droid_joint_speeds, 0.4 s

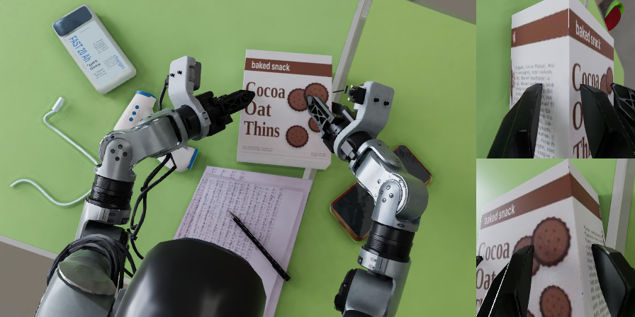R joints -52 -17 -3 21 54 63 3, 384 -45 67, 55 59 -59, 20 -78 -59, 44. L joints -29 15 11 0 -89 53 32, 350 76 63, 70 -51 -49, 15 -57 81, 30. Camera 118 -6 966, 15 6 -99, 36 -93 0

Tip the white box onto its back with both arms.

[0.03, -0.18, -0.16, -0.23, 0.14, 0.33, -0.14, 0.18, -0.09, 0.32, 0.08, 0.08, -0.23, 0.38, -0.05, 0.36]
